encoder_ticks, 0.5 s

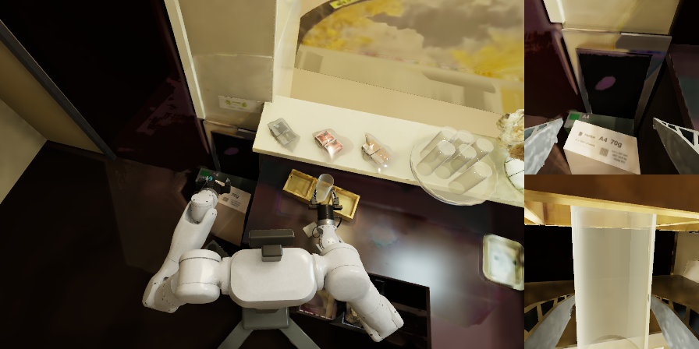R joints 57 57 -102 -112 -159 19 25, 397 -261 116, 100 -5 -1, 5 100 0, 62. L joints 98 -55 -81 -125 -51 52 29, 450 201 134, 78 -10 -61, -14 -99 -2, 83. Camera -126 34 1279, 46 -2 -89, -4 -100 0
2693,2696,891,779,239,2269,2328,62,3165,1421,1125,623,1468,2634,2376,83

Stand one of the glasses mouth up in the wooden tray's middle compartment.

2702,2701,881,802,240,2285,2325,82,3165,1421,1125,623,1468,2634,2376,83
